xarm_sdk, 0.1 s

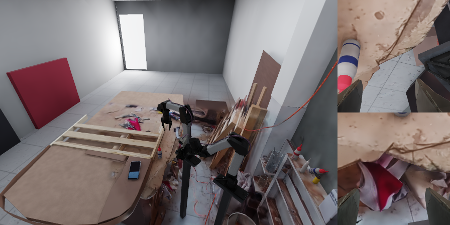R -126 204 152, -28 87 -40, 95 31 1, 57. L -13 467 200, 0 -2 -100, 82 -57 0, 44. Camera -801 -405 1064, 59 63 -50, 73 -68 0
right.set_servo_cartesian([-126.4, 204.2, 152.4, 179.2, -66.3, 108.8])
right.set_gripper_position(554)
left.set_servo_cartesian([-12.9, 467.5, 200.5, 179.7, 0.9, 54.9])
left.set_gripper_position(434)

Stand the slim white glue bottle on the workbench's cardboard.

right.set_servo_cartesian([-114.5, 135.6, 205.9, 180.0, -69.4, 108.5])
right.set_gripper_position(556)
left.set_servo_cartesian([-12.6, 467.5, 200.3, 179.7, 0.8, 54.9])
left.set_gripper_position(426)
